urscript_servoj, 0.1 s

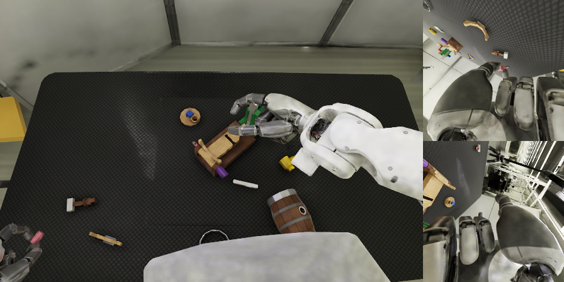R joints 104 -47 -23 105 -21 -12 -17, 472 4 245, -9 89 -44, -89 12 44, 54, tips -47 -65 202, -43 -128 202, -18 -77 99, 1 -78 93, 19 -85 82. L joints 83 -124 -36 127 -81 -24 -17, 247 440 114, 40 -31 -86, 58 82 -2, 11, tips -42 88 192, -42 107 193, -21 74 101, -1 77 95, 18 83 84. Camera 176 52 786, 42 0 -91, 1 -100 0
servoj([1.8196, -0.8265, -0.4085, 1.8342, -0.3714, -0.2154, -0.2926]) # right
rq_move(110) # right
set_thumb([-0.047, -0.065, 0.202]) # right
set_index([-0.043, -0.128, 0.202]) # right
set_middle([-0.018, -0.077, 0.099]) # right
set_ring([0.001, -0.078, 0.093]) # right
set_little([0.019, -0.085, 0.082]) # right
servoj([1.4401, -2.1637, -0.6203, 2.2168, -1.4059, -0.4196, -0.2886]) # left
rq_move(225) # left
set_thumb([-0.042, 0.088, 0.192]) # left
set_index([-0.042, 0.107, 0.193]) # left
set_middle([-0.021, 0.074, 0.101]) # left
set_ring([-0.001, 0.077, 0.095]) # left
set_little([0.018, 0.083, 0.084]) # left

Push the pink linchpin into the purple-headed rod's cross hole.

servoj([1.8400, -0.8836, -0.4250, 1.8962, -0.1993, -0.3025, -0.3452]) # right
rq_move(104) # right
set_thumb([-0.047, -0.066, 0.202]) # right
set_index([-0.042, -0.127, 0.202]) # right
rq_move(255) # left
set_index([-0.042, 0.107, 0.194]) # left
